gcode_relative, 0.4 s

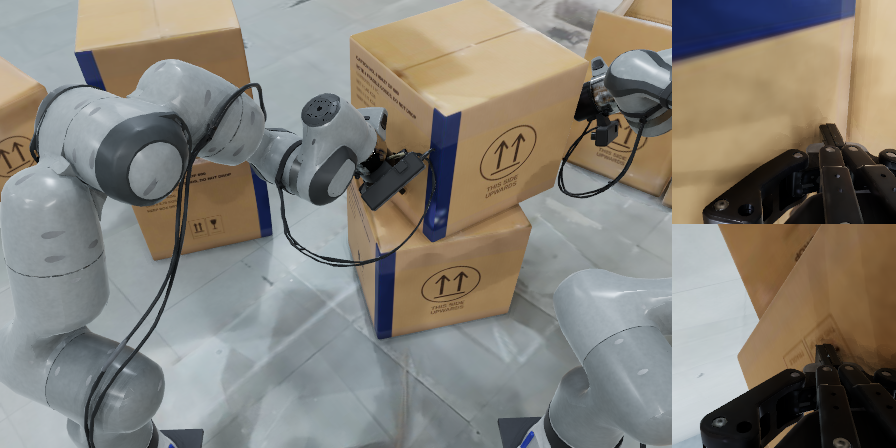R 679 -419 400, 27 76 -58, -73 56 39, 0. L 492 -122 390, 33 -44 -83, -33 77 -54, 0. Camera -450 0 1253, 70 1 -71, -2 -100 -4

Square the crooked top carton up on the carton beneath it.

T1 G91 G1 X-45.6 Y17.0 Z0.3 A-0.1 B-0.3 C-8.7 S0.4
T2 G91 G1 X-2.1 Y37.6 Z-0.5 A0.5 B0.1 C-8.5 S0.0
